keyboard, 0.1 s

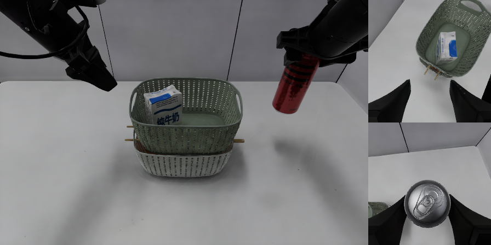R 232 200 394, 9 76 64, 99 -2 -12, 57. L -138 208 345, 43 87 24, 49 0 -87, 60. Camera 446, 1 68 73, 100 -2 0

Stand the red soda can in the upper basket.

R> a20 r18 s5 q3 x14
